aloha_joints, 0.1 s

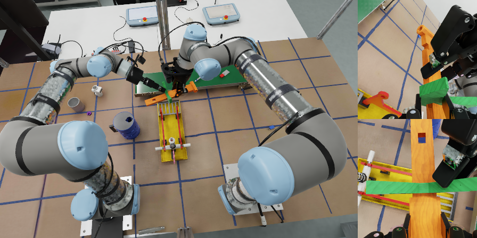R joints 105 -85 94 -98 -73 -89, 452 -34 276, -7 26 -96, 97 25 0, 38. L joints -91 -105 -94 -106 37 72, 468 28 287, -34 -82 -46, -62 -17 77, 30. Camera -36 -11 1019, 42 -3 -91, -11 -99 -2
[-1.586, -1.832, -1.639, -1.856, 0.645, 1.249, 0.34, 1.829, -1.476, 1.634, -1.706, -1.275, -1.547, 0.44]

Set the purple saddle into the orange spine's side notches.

[-1.591, -1.835, -1.636, -1.850, 0.642, 1.243, 0.01, 1.829, -1.476, 1.634, -1.706, -1.275, -1.547, 0.00]
